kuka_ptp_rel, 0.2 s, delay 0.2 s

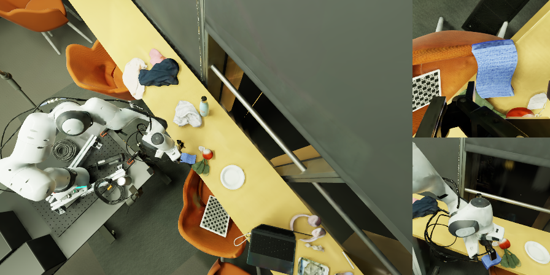R joints 17 68 -38 -104 73 160 -11, 555 -299 87, 12 -25 -96, 84 54 -4, 87. Camera 551 -551 1352, 16 17 -97, 72 -70 -1

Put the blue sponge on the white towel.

PTP_REL {A1 -0.31, A2 0.14, A3 -0.10, A4 0.13, A5 -0.02, A6 -0.20, A7 0.41}
GRIP(86.4)
